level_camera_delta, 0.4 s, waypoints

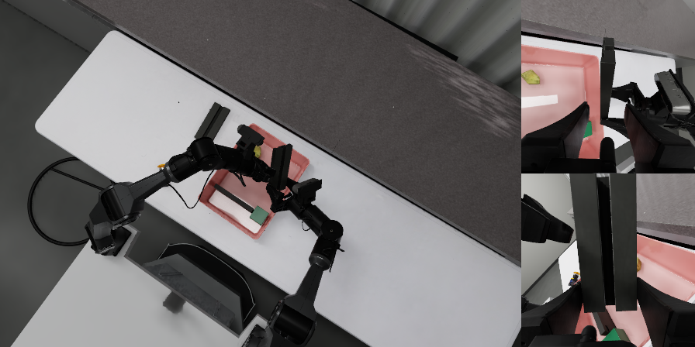R 49 1111 181, -59 40 70, 78 51 37, 63. L 9 1033 214, 65 76 2, 62 -53 -58, 45. Camera 1303, 0 98 19, 100 0 0

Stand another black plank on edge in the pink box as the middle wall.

R500500500500500500487 L531538502500498502498
